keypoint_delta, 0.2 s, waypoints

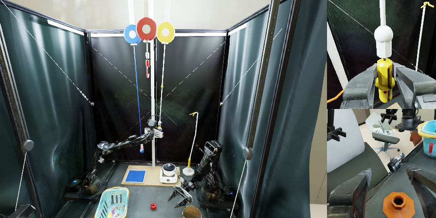R 59 852 785, -75 8 -65, -65 8 76, 57. L -28 508 1166, 48 -2 88, 88 3 -48, 20. Camera 1026, 0 28 96, 100 -1 0

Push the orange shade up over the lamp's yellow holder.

R470510521542513479516503466 L500500500483499509518501490
